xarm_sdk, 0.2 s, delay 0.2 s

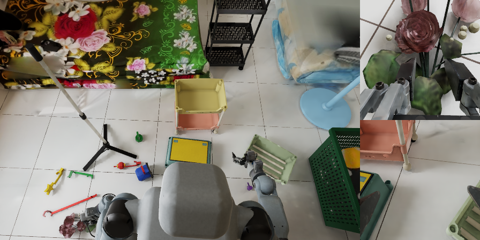R 429 -329 241, 79 21 -57, 26 -97 0, 101. L -5 576 30, -26 59 -77, 92 40 0, 34. Camera -48 40 1535, 45 1 -89, 6 -100 2
right.set_servo_cartesian([428.8, -329.4, 241.4, -179.9, -55.3, 14.8])
right.set_gripper_position(850)
left.set_servo_cartesian([-4.7, 576.5, 29.5, 179.9, -40.0, 113.8])
left.set_gripper_position(282)

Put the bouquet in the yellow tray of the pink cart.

left.set_servo_cartesian([-3.0, 574.9, 67.1, 180.1, -39.9, 113.5])
left.set_gripper_position(0)
